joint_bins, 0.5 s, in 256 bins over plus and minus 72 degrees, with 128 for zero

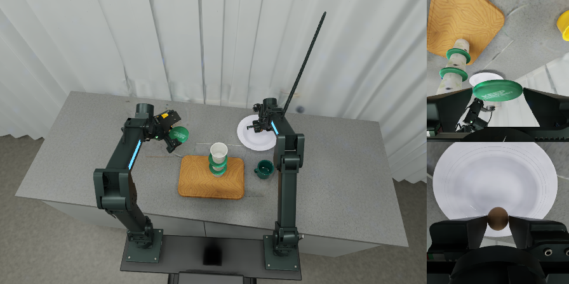R joints 3 142 115 -39 -4 -11, 559 -212 98, 34 9 -94, -25 97 0, 31. L joints 1 91 72 -44 30 49, 383 176 282, 37 -48 -80, 81 58 2, 82. Camera -150 -9 1169, 50 3 -87, 5 -100 0

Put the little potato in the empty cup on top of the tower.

135 114 119 119 131 133 73 128 128 128 128 128 128 229
